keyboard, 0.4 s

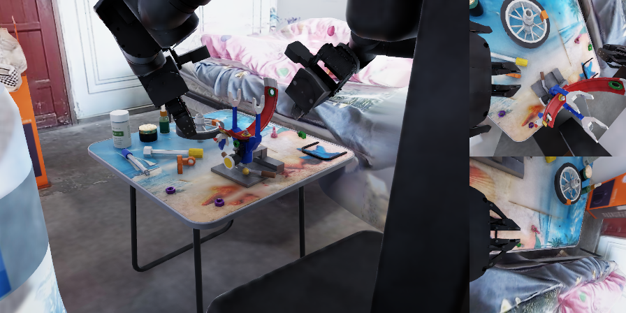R 183 367 1141, -30 79 53, 72 -18 67, 17. L -114 359 987, 43 90 -2, 13 -8 -99, 27. Camera 461, 0 40 92, 100 0 0

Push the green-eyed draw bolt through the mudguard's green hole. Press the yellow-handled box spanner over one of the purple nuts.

R> d7 f11 w6 k5 e5 L> a8 f10 w14 e3 j10 x1
